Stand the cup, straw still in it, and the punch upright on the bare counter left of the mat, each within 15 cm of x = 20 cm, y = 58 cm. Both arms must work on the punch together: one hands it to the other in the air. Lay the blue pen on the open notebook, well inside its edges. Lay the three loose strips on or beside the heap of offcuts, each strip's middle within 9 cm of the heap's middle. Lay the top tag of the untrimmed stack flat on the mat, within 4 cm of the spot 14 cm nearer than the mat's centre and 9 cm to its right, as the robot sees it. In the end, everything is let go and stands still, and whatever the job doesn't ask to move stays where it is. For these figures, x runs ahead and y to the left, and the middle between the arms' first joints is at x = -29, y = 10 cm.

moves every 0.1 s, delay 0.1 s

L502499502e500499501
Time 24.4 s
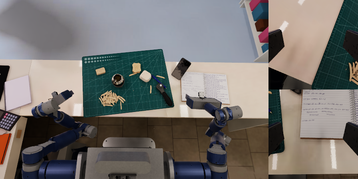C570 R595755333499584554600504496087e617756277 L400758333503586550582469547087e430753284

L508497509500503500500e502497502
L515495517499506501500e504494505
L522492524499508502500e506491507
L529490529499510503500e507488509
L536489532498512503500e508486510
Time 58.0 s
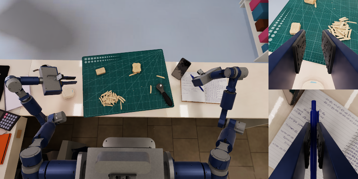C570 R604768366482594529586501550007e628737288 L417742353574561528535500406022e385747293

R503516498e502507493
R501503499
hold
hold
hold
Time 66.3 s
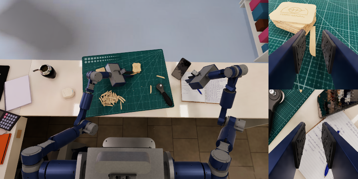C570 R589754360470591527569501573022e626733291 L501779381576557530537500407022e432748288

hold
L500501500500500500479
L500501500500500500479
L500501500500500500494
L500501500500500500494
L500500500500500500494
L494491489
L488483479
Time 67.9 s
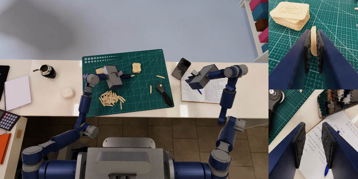C570 R589754360470591527569501573022e626733291 L497776376576558530537500407007e432752284

L489497488e499508491
L484497482e499511487
L479497477500499501494e498514483
L475496473500498502494e498516479
L472497467499498502494e498516477
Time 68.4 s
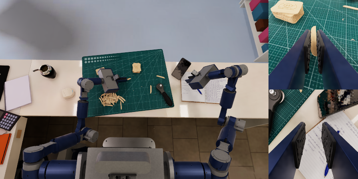C570 R589754360470591527569501573022e626733291 L489773367575558531537500407007e432757277

L470497464499497502494e498516475
L468497463499497502494e498515474
L469499461499497502494e498513475
L471498462499497502494e498512474
L474500465499497501494e498510478
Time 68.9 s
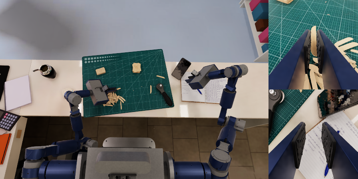C570 R589754360470591527569501573022e626733291 L472771348571561534542501409007e431765265

L478500470499497501494e499508480
L484499477e499505486
L491500487499499500494e500503492
L497501495e500501497
hold
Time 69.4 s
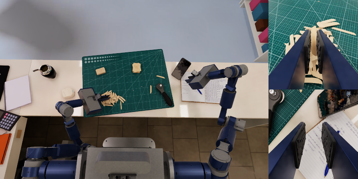C570 R589754360470591527569501573022e626733291 L463771336569563536546500411007e430768257

hold
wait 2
L500505500
L500510500
L500506500500500500518
L500501500500500500518
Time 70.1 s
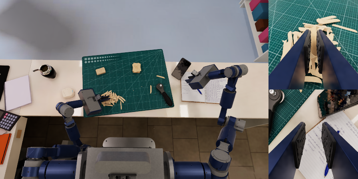C570 R589754360470591527569501573022e626733291 L463774335569563535546499411012e430768256

L500500500500500500507
hold
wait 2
L500485500
L500470500
L480468504498492502500
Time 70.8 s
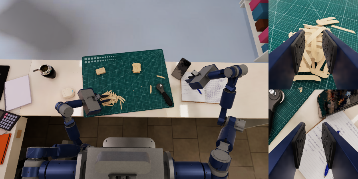C570 R589754360470591527569501573022e626733291 L463770335569563535546499411024e429767259

L459469508496484503500
L454469509496483504500
L454469509495483504500
L454468509495482503500
L454469508496482503500
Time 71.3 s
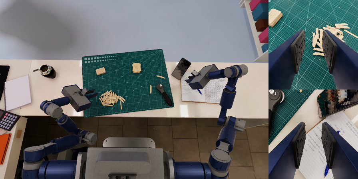C570 R589754360470591527569501573022e626733291 L442753339553570547569495428024e428759277

L454469508496483504500
L453469508495483504500
L473481505498490502500
L494494502
hold
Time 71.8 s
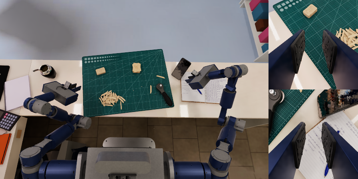C570 R589754360470591527569501573022e626733292 L422741342536576554586495449024e422746294

hold
R494502504500499501500e497501501
R480509514501494503500e488502506
R463517525502488505500e477503511
R449525532502484506500e467503515
R441532531503482505500e462501516
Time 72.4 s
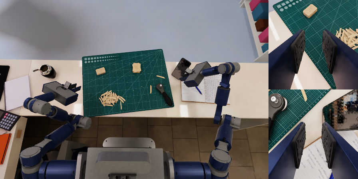C570 R578760367462589523558504581022e619734294 L422741342536576554586495449024e422746294

R438535526503481504500e462499515
R442534518503482501500e464496513
R453528512503486500500e471496510
R470517504501492500500e482498505
R489506501e493500502
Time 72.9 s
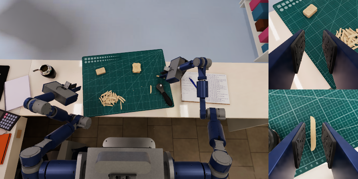C570 R550777378452587514530501595022e602734301 L422741342536576554586495449024e422746294

R498501501
hold
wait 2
R500501500
R499502500
hold
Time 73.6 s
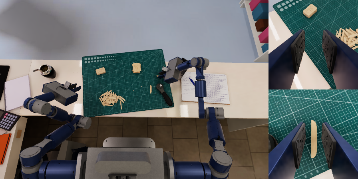C570 R549778378453587514529500596022e601733302 L422741342536576554586495449024e422746294

R500502500
R500503500
R499502500
R499502500
R500502500
R500503500
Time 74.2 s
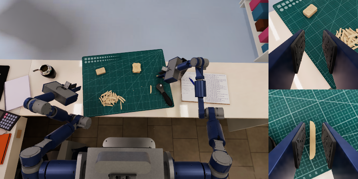C570 R548779379453587515529500596022e600733302 L422741342536576554586495449024e422746294

R500503500
R500503500
R500502500
R500502500
R500503500
